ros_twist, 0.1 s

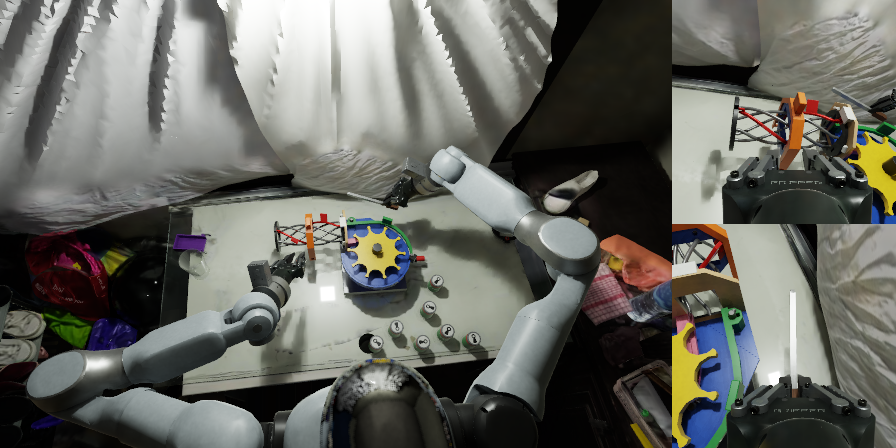R 641 -148 150, 20 46 -86, 95 -30 6, 8. L 451 120 231, 73 -27 -63, -9 -95 30, 28. Camera 14 46 1230, 46 -3 -89, -8 -100 0

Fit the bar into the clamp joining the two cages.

right_twist: {linear: {x: -0.030, y: 0.017, z: 0.060}, angular: {x: 0.12, y: -0.01, z: -0.05}}
right_gripper: {position: 0.000}
left_twist: {linear: {x: -0.014, y: -0.027, z: 0.022}, angular: {x: -0.06, y: -0.07, z: -0.07}}
left_gripper: {position: 0.029}
